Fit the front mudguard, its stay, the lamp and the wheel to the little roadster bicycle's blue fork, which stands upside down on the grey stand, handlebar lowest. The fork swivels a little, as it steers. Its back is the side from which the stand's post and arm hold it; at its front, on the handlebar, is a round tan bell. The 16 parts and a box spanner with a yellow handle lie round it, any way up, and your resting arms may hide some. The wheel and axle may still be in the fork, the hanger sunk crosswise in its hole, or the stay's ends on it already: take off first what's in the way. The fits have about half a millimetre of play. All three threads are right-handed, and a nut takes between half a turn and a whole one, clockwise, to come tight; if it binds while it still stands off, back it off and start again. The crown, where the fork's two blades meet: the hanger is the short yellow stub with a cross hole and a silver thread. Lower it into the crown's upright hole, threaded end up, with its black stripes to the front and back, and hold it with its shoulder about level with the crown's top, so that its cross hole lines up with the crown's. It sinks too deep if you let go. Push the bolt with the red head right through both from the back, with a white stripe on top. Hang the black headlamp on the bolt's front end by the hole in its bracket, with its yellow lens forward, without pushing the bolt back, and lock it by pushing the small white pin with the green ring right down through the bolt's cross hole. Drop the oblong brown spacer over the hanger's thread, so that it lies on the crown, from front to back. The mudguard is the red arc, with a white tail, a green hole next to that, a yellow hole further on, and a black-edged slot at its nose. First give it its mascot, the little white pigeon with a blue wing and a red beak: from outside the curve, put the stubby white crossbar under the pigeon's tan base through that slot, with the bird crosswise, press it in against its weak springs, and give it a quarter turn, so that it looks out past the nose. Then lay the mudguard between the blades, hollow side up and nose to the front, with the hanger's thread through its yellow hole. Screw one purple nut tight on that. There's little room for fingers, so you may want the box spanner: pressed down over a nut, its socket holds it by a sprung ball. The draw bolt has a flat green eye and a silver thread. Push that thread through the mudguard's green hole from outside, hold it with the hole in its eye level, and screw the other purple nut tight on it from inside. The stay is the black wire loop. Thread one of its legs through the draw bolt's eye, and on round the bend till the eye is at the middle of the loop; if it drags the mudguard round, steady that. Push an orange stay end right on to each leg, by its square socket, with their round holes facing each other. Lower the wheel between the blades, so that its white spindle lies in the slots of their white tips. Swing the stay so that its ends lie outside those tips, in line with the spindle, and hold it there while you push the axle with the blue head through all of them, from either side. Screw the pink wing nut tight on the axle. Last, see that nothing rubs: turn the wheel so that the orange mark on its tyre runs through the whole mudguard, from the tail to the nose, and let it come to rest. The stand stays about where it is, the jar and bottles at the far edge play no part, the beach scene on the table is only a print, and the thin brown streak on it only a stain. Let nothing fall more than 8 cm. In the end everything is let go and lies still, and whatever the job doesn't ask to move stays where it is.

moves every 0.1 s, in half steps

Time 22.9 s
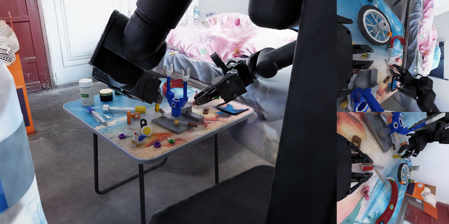C524 R529614529417555502503501600030e635533493 L492606513554559560575500433026e485533406

R492504497 L503504506
R494502497 L501502504
R496500497
R498500500502500500470 L500500500500500500474
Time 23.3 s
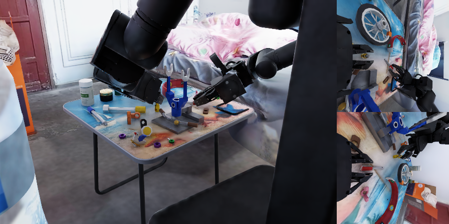C524 R529614528416555502503501600030e635533493 L492606513554559560575500433026e485533407

R498500500502500500470 L498500500500500500474
R498500500500500500480 L498500500500500500484
R498500500500500500484 L500500500500500500489
R500500500500500500484 L500500500500500500489
R500500498500500500484 L500500500500500500489
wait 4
R500490500 L500492500
